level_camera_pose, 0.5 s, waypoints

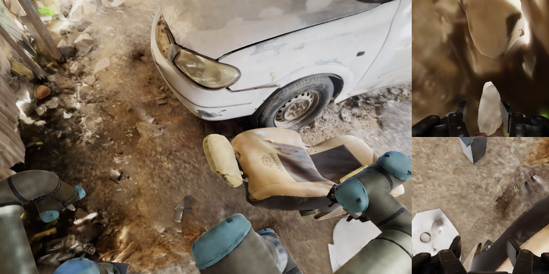R 481 774 288, 1 100 0, -71 1 71, 64. L -876 1394 554, 3 98 18, -55 17 -82, 49. Camera 1171, 0 78 63, 100 0 0
R620694322501600500429501571064 L281848388503598518445517418049

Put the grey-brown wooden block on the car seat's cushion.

L309809386518597518423525441058
